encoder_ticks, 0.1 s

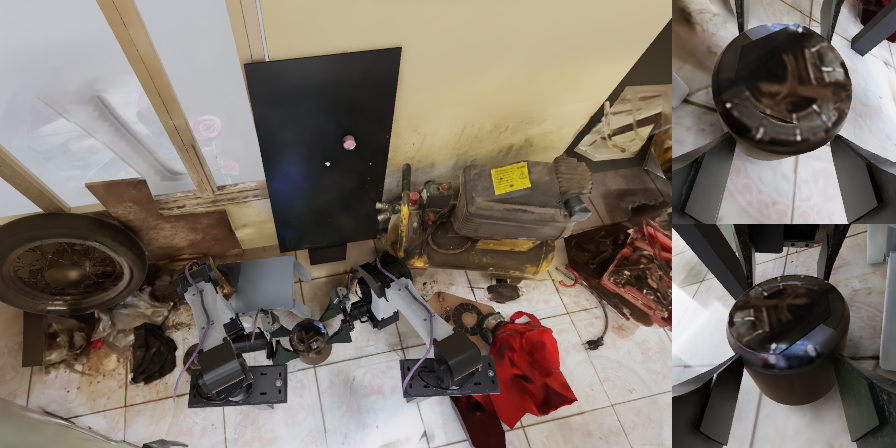R joints 24 208 97 73 -82 -16, 194 41 110, -30 95 -8, 90 26 -36, 80. L joints 25 203 89 -22 69 113, 160 144 99, 17 -95 -25, -87 -26 42, 83. Camera -112 34 1413, 46 -3 -89, -4 -100 1
2322,4409,3149,2883,1117,1871,80,2330,4360,3060,1796,2838,3332,83

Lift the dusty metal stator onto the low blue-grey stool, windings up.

2330,4371,3164,2930,1070,1882,77,2324,4346,3040,1732,2923,3313,77
